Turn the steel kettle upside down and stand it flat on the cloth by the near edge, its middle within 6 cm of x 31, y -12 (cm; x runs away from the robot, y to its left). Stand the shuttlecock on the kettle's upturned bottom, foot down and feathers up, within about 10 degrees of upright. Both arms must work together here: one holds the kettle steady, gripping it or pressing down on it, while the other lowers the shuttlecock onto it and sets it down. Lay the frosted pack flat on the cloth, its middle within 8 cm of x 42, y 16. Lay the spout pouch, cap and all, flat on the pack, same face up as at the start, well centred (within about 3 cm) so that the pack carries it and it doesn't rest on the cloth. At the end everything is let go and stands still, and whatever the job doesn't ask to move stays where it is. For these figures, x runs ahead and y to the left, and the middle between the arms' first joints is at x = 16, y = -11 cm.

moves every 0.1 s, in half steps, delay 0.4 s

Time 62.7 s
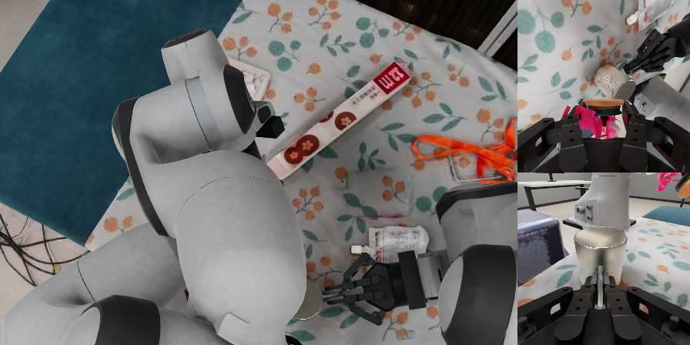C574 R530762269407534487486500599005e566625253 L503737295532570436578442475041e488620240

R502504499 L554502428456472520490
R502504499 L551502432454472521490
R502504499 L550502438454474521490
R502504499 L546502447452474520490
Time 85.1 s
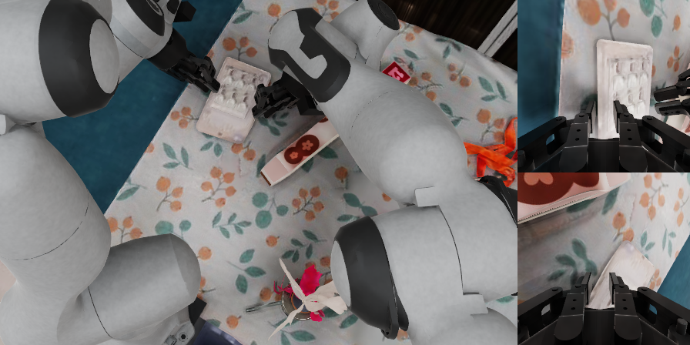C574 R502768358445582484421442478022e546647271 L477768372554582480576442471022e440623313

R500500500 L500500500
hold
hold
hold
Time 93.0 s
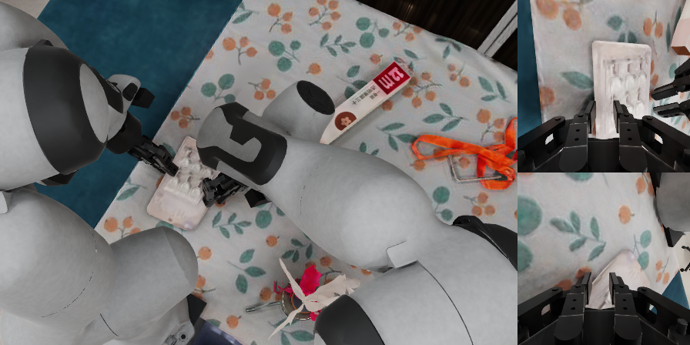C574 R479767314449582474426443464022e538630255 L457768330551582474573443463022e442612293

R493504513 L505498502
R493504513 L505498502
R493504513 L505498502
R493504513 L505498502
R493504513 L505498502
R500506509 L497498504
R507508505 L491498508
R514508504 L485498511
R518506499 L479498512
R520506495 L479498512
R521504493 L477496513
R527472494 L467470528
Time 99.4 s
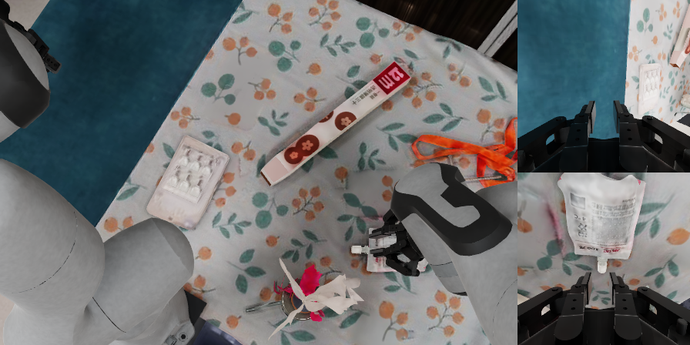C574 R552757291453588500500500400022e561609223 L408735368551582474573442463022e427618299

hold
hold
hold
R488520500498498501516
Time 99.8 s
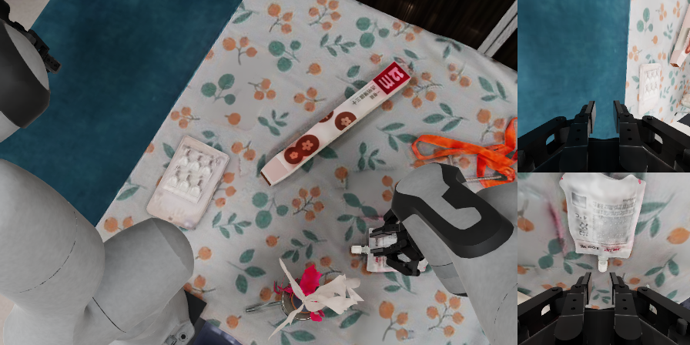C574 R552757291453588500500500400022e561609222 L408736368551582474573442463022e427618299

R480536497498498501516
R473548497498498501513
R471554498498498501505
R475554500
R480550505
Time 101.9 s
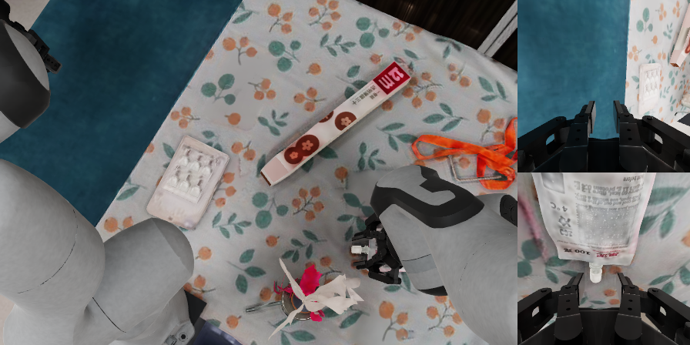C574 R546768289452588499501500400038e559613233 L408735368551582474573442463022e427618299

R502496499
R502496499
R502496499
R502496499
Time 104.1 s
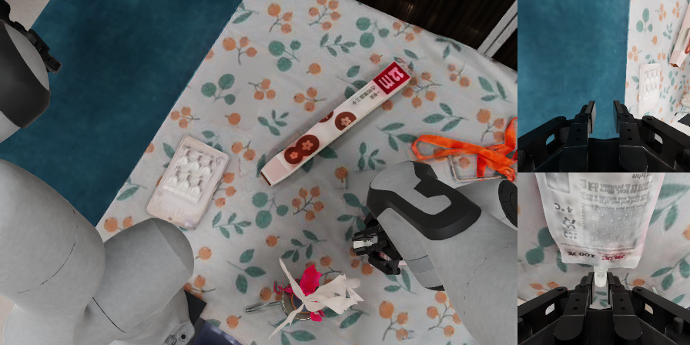C574 R545760292454589497507501400014e559611227 L408735368552582474573442463022e427618299

R429486521494478494490
R427490525494478497490
R415492529493476495490
R428496527493480495490
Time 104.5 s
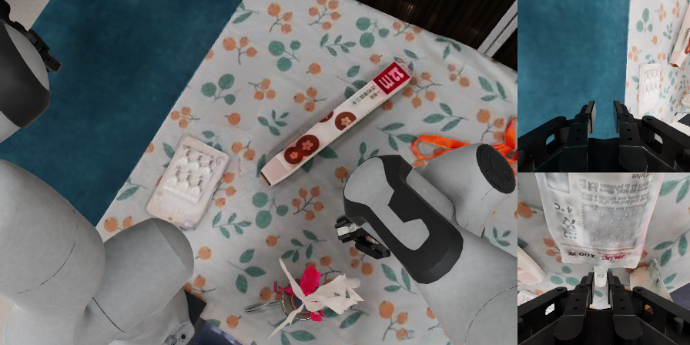C574 R535747295457590492525504403014e557608217 L408735368552582474573442463022e427618299

R422500528493480495490
R417504528493480495490
R409504530493478495490
R424504529493482495490
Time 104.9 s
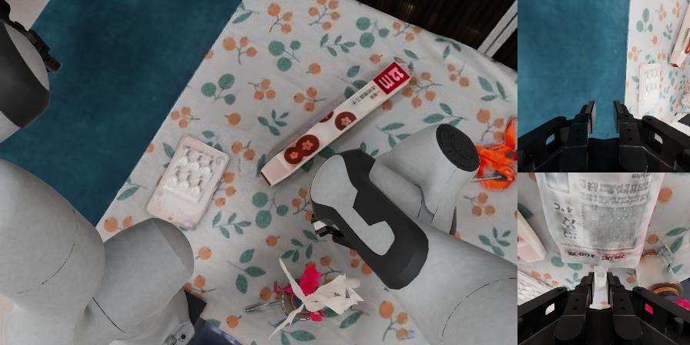C574 R524744298459590488535504407014e555608218 L408735368552582474573442463022e427618299

R420506529491482496490
R417510528492482498490
R407510530492480498490
R422512525493482495490
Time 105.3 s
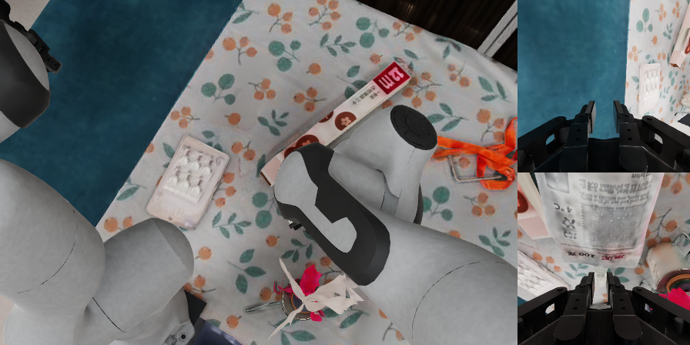C574 R513743300461591484545504411014e553609222 L408735368552582474573442463022e427618299

R418514526493482495490
R414516526493480495490
R406518528493478495490
R421518526493482495490
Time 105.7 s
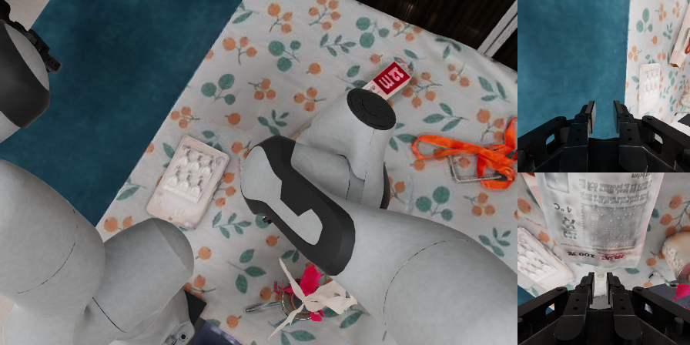C574 R502742303463591480553503415014e550611227 L408735368552582474573442463022e427618299

R418522526492482498490
R414526526492480498490
R406528525492476498490
R421526524493480495490
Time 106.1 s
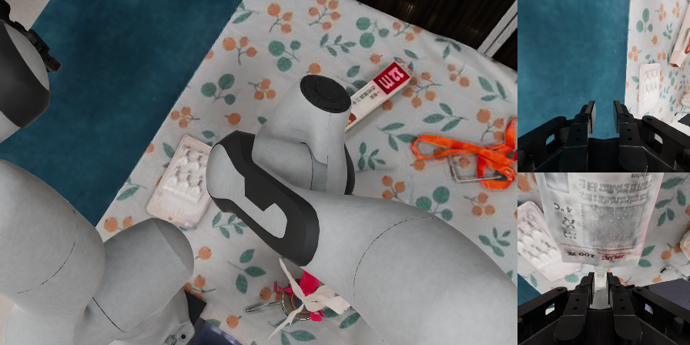C574 R490743305466591476562503421014e547613233 L408735368552582474573442463022e427618299

R418534521493478495490
R415542520492474498490
R408548520492470498490
R428542520492476498490
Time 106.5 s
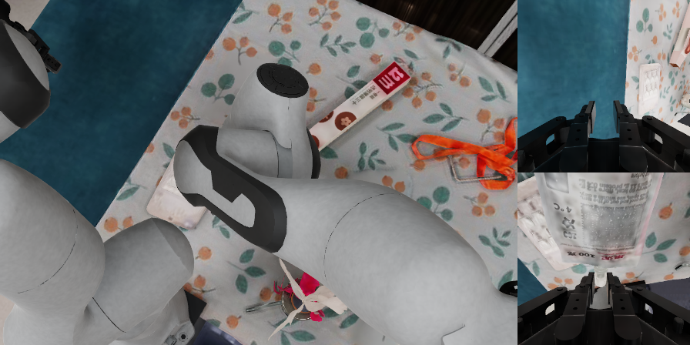C574 R479745307468590472570503428014e544617239 L408735368552582474573442463022e427618299

R438554516493474499490
R451560514493472499490
R458562512493472499490
R467550511495478498490
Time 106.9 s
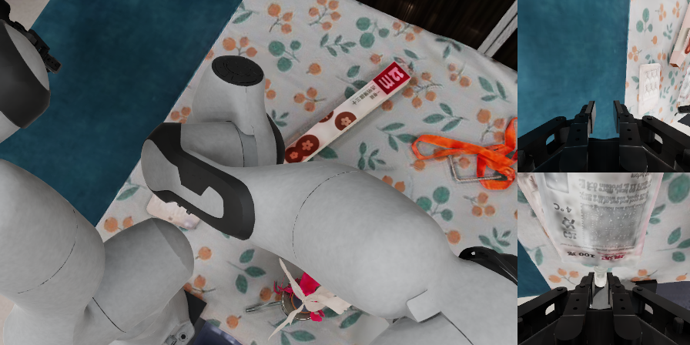C574 R467748307471590467578502437014e539623247 L408735368552582474573442463022e427618299

R476544511495486498490
R485540511496490497490
R492538509496492497490
R494538510498494497490
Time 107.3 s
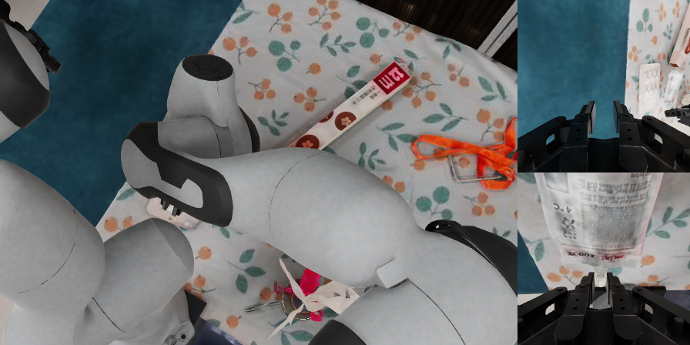C574 R461755308474589462585501447014e535629253 L408735368552582474573442463022e427618299

R494534510
R494534510
R494534510
R493534513
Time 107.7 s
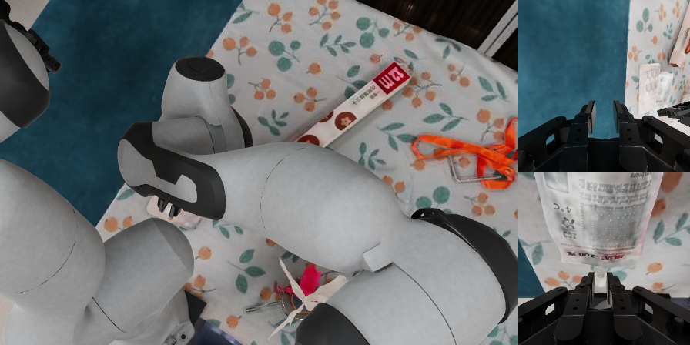C574 R459759308475588460586501450014e534633257 L408735368552582474573442463022e427618299

R493536513
R492532514
R493526513
R493522513
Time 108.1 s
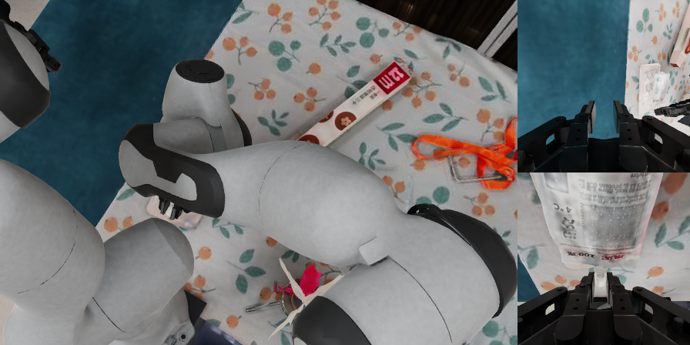C574 R459762307476588459587500450014e533635258 L408735368552582474573442463022e427618299

R493518513
R492518514
R493518513
R492516511
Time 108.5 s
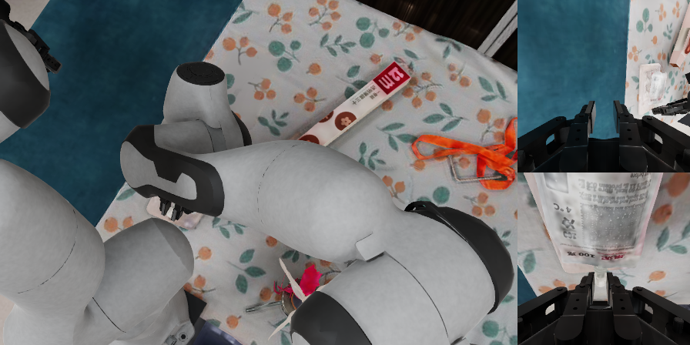C574 R459764307476588458587500450014e533636259 L408735368552582474573442463022e427618299

R495512507
R496508505
hold
hold
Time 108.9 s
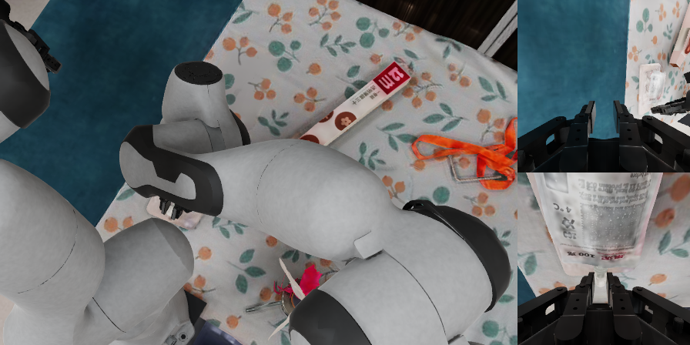C574 R459765308477588459587500451014e532637260 L408735368552582474573442463022e427618299

hold
hold
hold
hold
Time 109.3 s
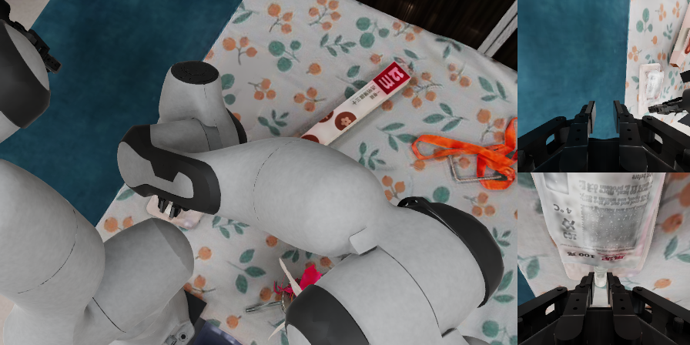C574 R458766309477588459588500452014e532638261 L408735368552582474573442463022e427618299

hold
hold
hold
hold
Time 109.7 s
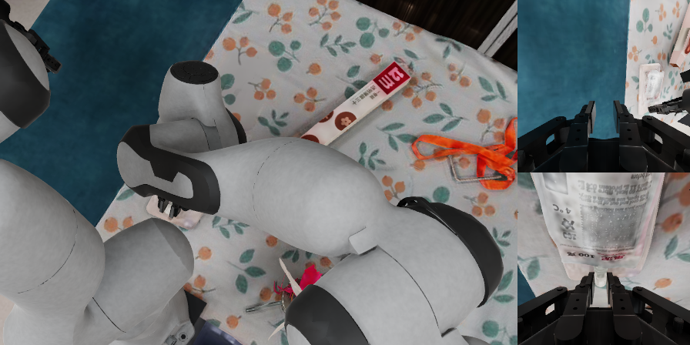C574 R458766309477588459587500451014e532638261 L408735368552582474573442463022e427618299

R503498498500500500536
R503498498500500500536
R503494498500500500535
R501490497500500500526
R508446509498500501518
R514402520498500501510
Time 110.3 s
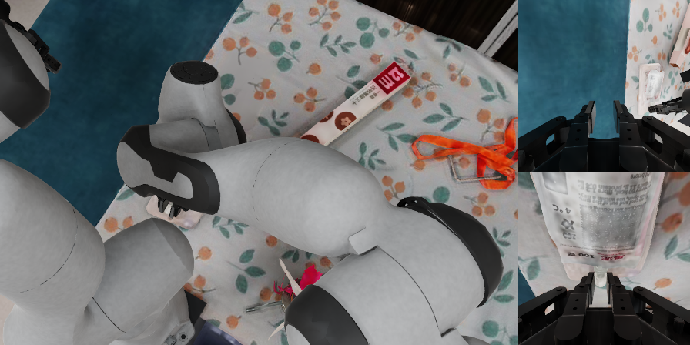C574 R458766309477588459587500451020e532638261 L408735368552582474573442463022e427618299

R520360532
R526332538
R524368526
R519416510
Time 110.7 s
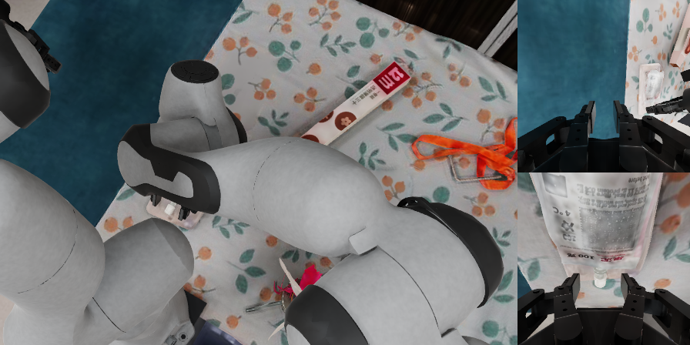C574 R459765310477588459587500451049e532637260 L408735368552582474573442463022e427618299

R511464496
R507492487
R507500487
R505498488
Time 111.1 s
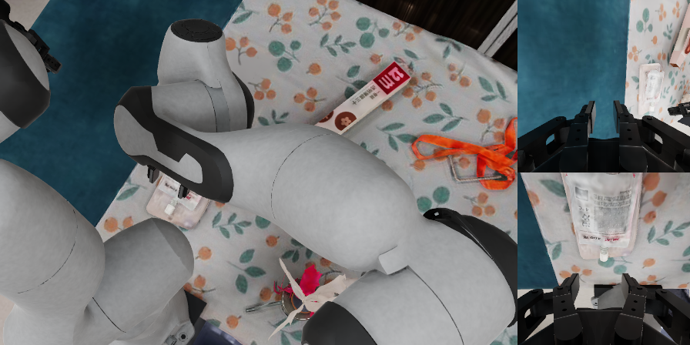C574 R461745316477589460587501451050e535632256 L408735368552582474573442463022e427618299

R504498491
R502496495
R503496496
R501496497
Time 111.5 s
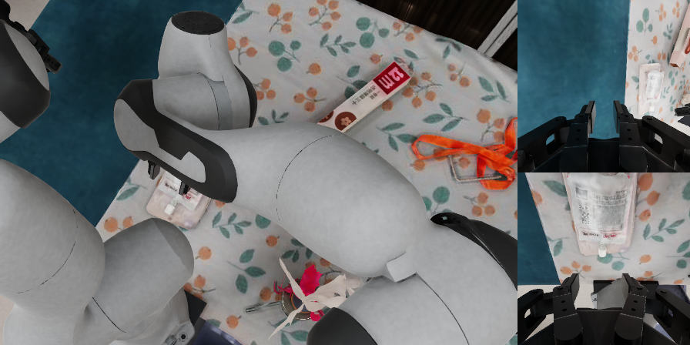C574 R462743316477589460587500451050e536630255 L408735368552582474573442463022e427618299

hold
hold
hold
hold
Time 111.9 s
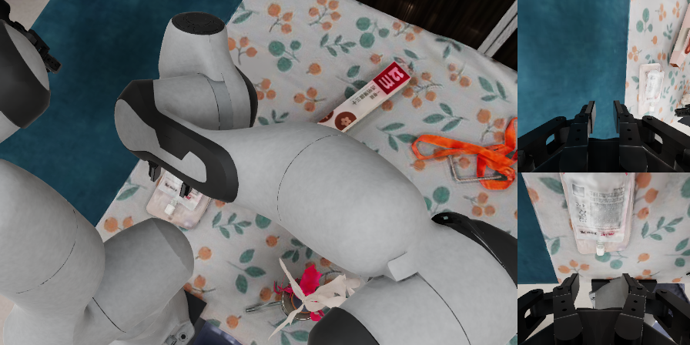C574 R462743315477588458587500451050e536630255 L408735368552582474573442463022e427618299

hold
hold
hold
hold
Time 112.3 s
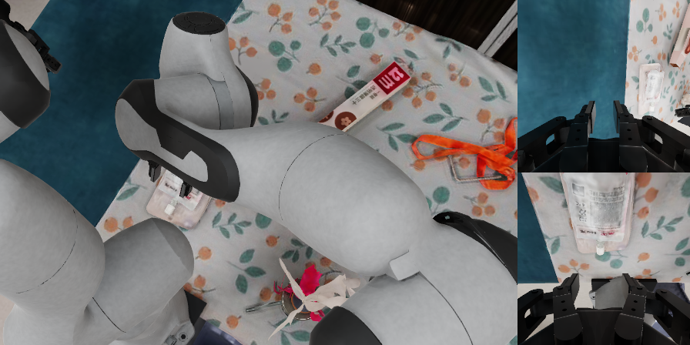C574 R462743315477588458587500451050e537630255 L408735368552582474573442463022e427618299

hold
hold
hold
hold
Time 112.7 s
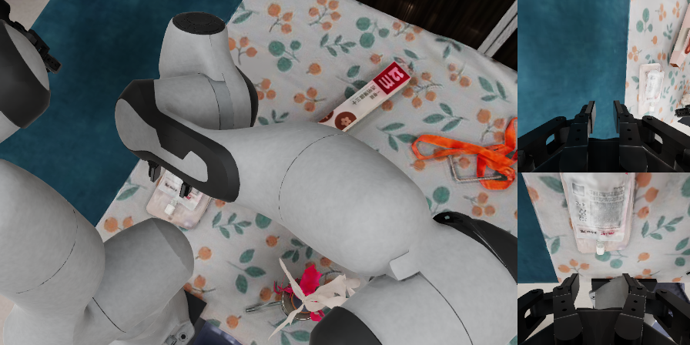C574 R462743315477588458587500451050e537630255 L408735368552582474573442463022e427618299

hold
hold
hold
hold
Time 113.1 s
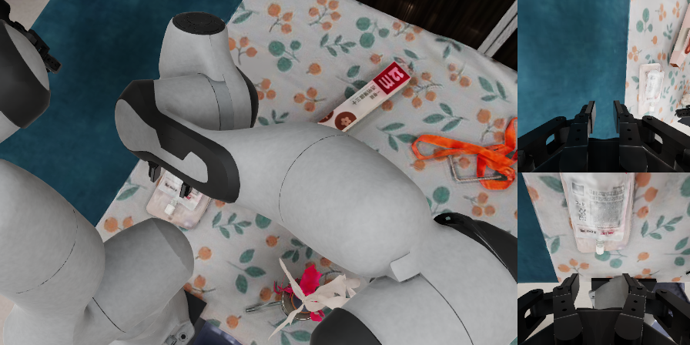C574 R462743315477588458587500451050e537630255 L408735368552582474573442463022e427618299

done
